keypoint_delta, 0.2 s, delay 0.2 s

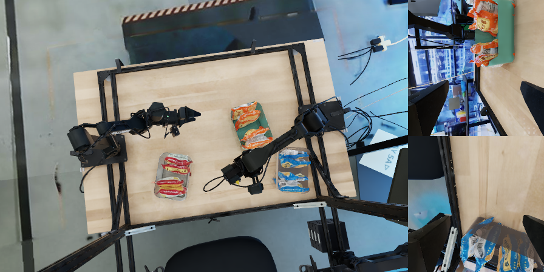R 204 1288 23, 22 93 -30, -12 34 93, 79. L -34 1293 275, 95 29 9, -28 96 -4, 79. Camera 1448, 0 99 15, 100 0 0

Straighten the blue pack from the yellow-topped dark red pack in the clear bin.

R509508470508493493514499501 L500500500499504500501495500
